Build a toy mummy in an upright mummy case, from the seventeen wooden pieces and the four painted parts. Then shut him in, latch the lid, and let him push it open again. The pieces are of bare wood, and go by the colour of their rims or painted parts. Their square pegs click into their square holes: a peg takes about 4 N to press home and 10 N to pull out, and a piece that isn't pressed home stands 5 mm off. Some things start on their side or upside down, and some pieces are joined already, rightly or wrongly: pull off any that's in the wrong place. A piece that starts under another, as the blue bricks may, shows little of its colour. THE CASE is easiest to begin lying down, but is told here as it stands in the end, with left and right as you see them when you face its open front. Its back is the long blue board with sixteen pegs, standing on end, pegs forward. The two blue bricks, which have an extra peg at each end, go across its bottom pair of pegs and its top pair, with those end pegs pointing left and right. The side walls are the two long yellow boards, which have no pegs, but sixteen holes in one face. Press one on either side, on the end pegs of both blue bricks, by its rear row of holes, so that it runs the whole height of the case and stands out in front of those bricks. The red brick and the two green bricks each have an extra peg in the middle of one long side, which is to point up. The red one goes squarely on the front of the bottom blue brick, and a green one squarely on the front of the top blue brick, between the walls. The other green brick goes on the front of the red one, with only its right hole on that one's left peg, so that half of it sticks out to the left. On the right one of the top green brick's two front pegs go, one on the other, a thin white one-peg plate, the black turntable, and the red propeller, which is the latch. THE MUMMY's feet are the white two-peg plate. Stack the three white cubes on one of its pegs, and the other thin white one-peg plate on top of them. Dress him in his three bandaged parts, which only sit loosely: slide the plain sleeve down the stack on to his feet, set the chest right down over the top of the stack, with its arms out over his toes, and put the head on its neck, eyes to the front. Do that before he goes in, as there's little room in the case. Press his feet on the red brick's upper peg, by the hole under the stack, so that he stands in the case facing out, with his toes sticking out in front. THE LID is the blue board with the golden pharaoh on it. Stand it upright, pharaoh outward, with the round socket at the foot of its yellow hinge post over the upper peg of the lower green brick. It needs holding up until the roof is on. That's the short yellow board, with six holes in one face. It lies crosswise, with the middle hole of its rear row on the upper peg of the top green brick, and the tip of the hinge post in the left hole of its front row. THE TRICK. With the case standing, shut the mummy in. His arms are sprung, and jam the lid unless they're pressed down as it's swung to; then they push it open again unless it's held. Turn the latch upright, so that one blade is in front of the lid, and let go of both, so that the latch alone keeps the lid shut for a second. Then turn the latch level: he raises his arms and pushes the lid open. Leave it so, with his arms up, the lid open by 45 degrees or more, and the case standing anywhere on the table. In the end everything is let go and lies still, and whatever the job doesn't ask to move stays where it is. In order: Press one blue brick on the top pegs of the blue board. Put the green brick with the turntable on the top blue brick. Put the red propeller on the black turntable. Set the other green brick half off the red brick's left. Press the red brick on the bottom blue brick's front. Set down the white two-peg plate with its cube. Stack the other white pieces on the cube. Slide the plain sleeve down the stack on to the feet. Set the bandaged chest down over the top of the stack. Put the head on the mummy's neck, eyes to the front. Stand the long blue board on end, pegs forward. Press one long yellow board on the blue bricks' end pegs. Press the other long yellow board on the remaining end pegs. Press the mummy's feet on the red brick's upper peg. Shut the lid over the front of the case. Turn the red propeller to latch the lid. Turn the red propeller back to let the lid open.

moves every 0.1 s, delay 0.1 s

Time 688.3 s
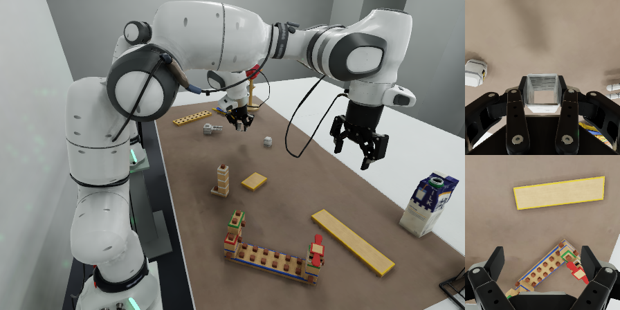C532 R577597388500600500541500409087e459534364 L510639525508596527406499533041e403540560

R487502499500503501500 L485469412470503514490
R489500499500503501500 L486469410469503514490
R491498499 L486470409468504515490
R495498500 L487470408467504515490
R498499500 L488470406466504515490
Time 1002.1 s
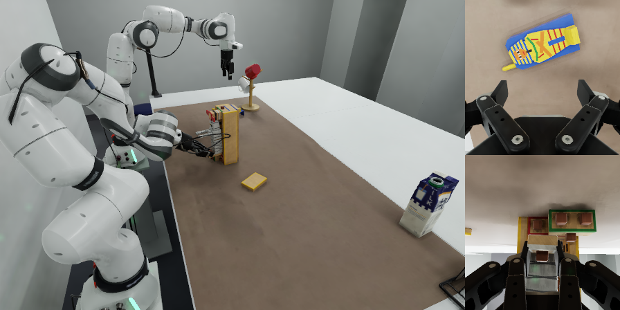C532 R476651491576557532461500592031e387545392 L493608637500600501539501408087e394537569

R512502514502498496490
R511503514502498496490
R512503514502498496490
R514503514502498496490
R514503514503498496490
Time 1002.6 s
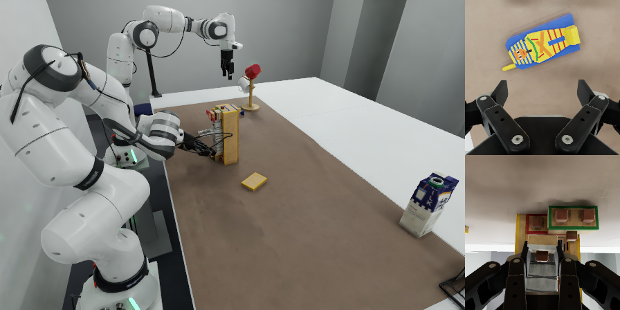C532 R479650493576556532461501592031e387546394 L493608637500600501539501408087e394537569

R511503513503498497490
R509504511502498497490
R507504510502498497490
R506504510502498497490
R506504510502498497490
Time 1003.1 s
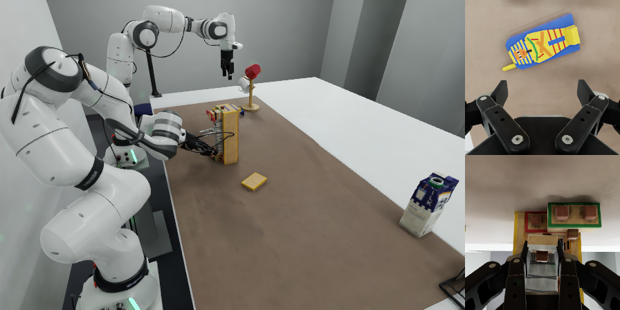C532 R480650494576556533460500592031e386548396 L493608637500600501539501408087e394537569

R506503508502499497490
R505503505501500497490
R503501503
hold
hold
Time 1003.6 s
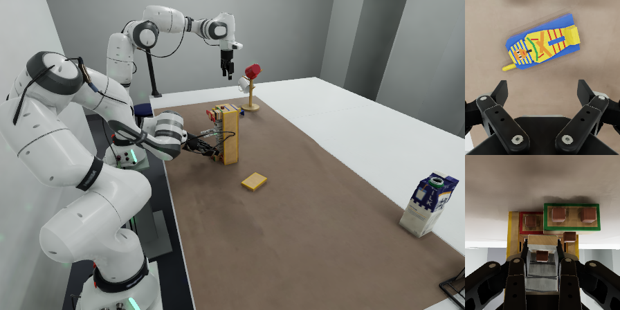C532 R482652496578553534459501591031e384551399 L493608637500600501539501408087e394537569

hold
R498499500
R498499500
R498499500
R498499500
R498499500
R498499500
R499500500
R499502500501500501490
R500503498
R501504495
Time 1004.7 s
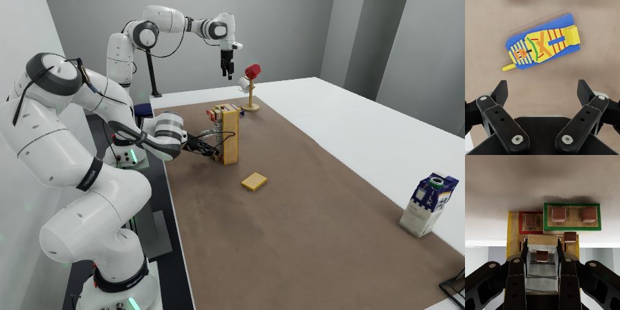C532 R482652496578552534460500591031e384552399 L493608637500600501539501408087e394537569

R502504495
R502504495
R501504498
R500504500
R499504503
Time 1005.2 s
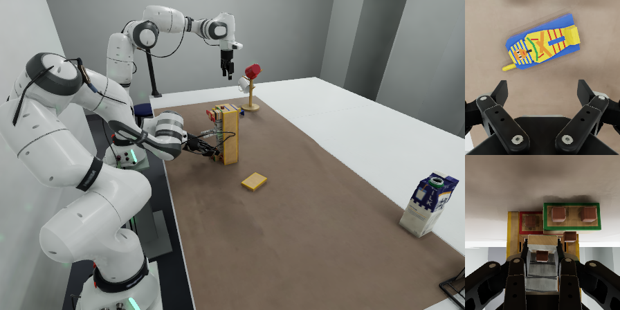C532 R482652496578552535459499591031e384552399 L493608637500600501539501408087e394537569

R498504505
R498504505
R498504504
R500504501
R502504497
R504504495
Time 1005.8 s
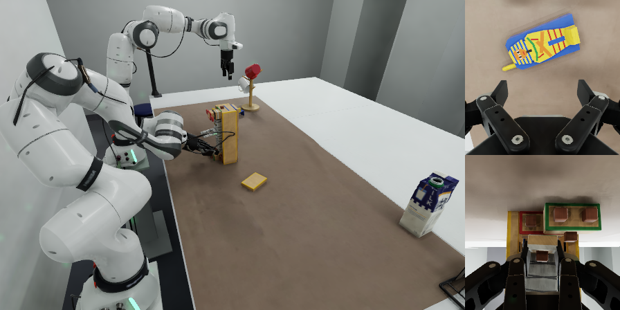C532 R482652497577552535459499591031e384552399 L493608637500600501539501408087e394537569

R505504493
R505504493
R505504493
R504504495
R503504497
R502504500
R501504502
R501504502
R501504502
R502504500
R503504498
R503504498
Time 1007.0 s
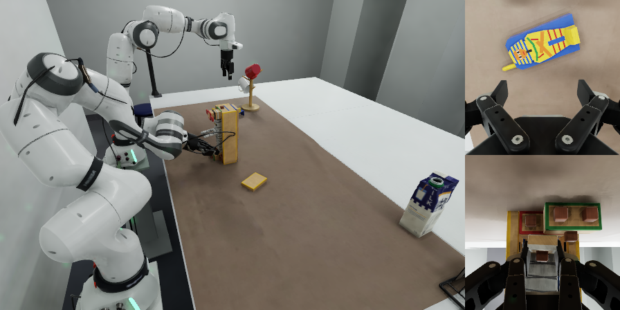C532 R482652497577553535459499591031e384552399 L493608637500600501539501408087e394537569

R503505498
R502505498498500500490
R502505498
R502505498
R502505498
R502505498
R502505498
R502504498
R502503498
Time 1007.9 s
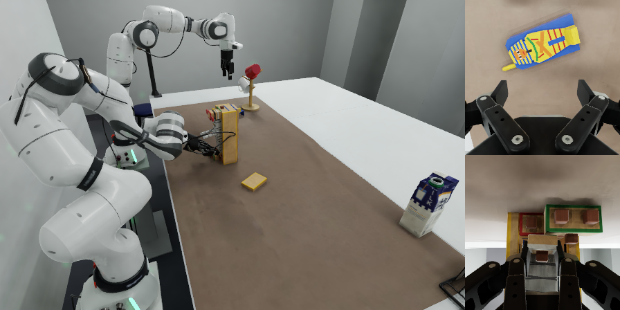C532 R482652497577553535458500591031e384552400 L493608637500600501539501408087e394537569

R502501498
R502500498
R502500498
R502500498
R499498500500504502490
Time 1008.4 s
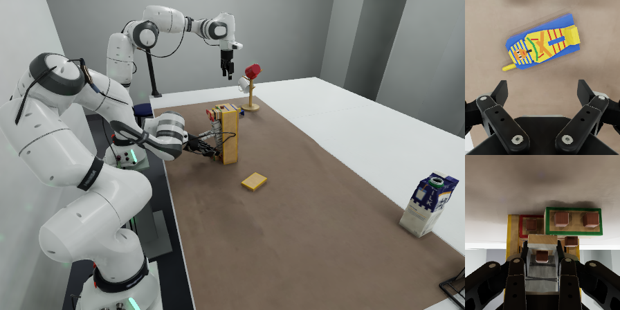C532 R482653497577554535459500591031e385552400 L493608637500600501539501408087e394537569

R496495502499507503490
R494495502498507504490
R492495502498504506490
R492496501499502506490
R492496501500501505490
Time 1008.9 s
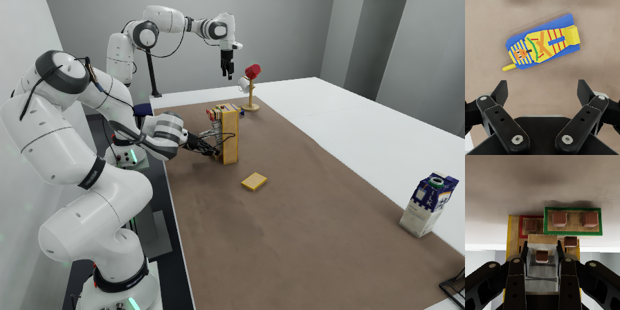C532 R482653497578556529464501593031e388550400 L493608637500600501539501408087e394537569

R492496501500500504490
R492496501
R492496501
R492496501
R492496501
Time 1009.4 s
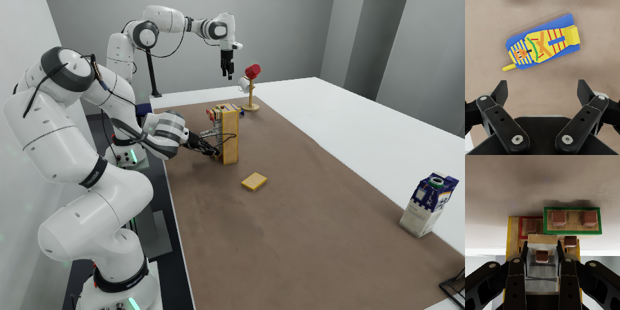C532 R482653497576558528465500594031e391547399 L493608637500600501539501408087e394537569

R493496501
R494497501
R496498501
R498498500
hold
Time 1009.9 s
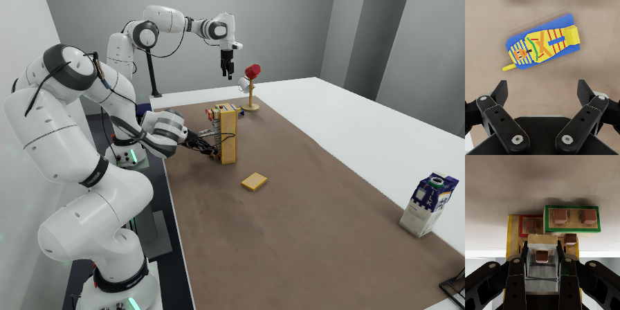C532 R480652498575559529465499594031e393545398 L493608637500600501539501408087e394537569

hold
hold
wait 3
R502500499
R503500498
R504500498
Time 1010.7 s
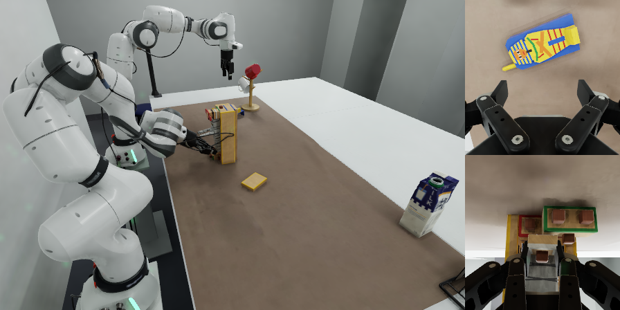C532 R479652498575559529464500593031e393545398 L493608637500600501539501408087e394537569

R504500499
R503500500
hold
hold
hold
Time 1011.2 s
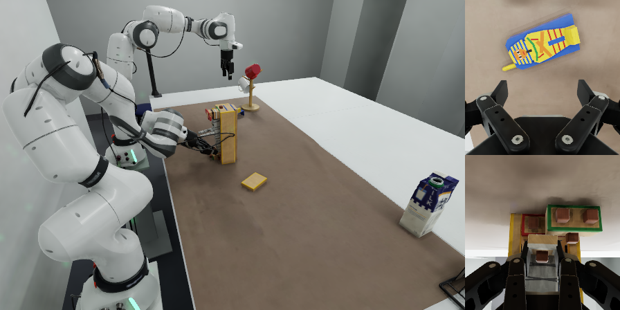C532 R480652497575559529464500593031e393545397 L493608637500600501539501408087e394537569

hold
R500500501501502499490
R499500501501504498490
R498500502501506498490
R497500503502508497490
R496501505502508498490
